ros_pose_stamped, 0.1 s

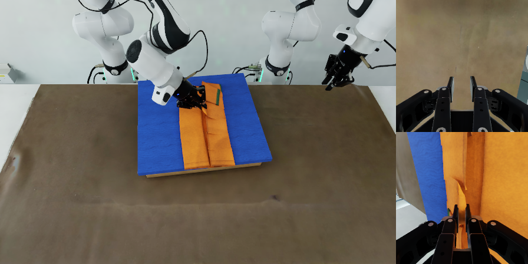R 399 9 141, -4 63 -78, 2 -78 -63, 12. L 368 465 224, 1 -16 -99, -99 -11 1, 29. Camera 1036 -40 884, -57 3 -82, 2 100 2
right_pose: {position: {x: 0.3986, y: 0.0087, z: 0.1408}, orientation: {x: -0.943, y: -0.019, z: 0.015, w: 0.332}}
right_gripper: {position: 0.0119}
left_pose: {position: {x: 0.3682, y: 0.4650, z: 0.2236}, orientation: {x: 0.744, y: -0.663, z: 0.059, w: 0.056}}
left_gripper: {position: 0.0285}

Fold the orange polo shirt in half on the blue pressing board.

right_pose: {position: {x: 0.3928, y: 0.0125, z: 0.1373}, orientation: {x: -0.938, y: -0.033, z: 0.015, w: 0.345}}
right_gripper: {position: 0.0000}
left_pose: {position: {x: 0.3683, y: 0.4651, z: 0.2236}, orientation: {x: 0.744, y: -0.663, z: 0.059, w: 0.056}}
left_gripper: {position: 0.0282}
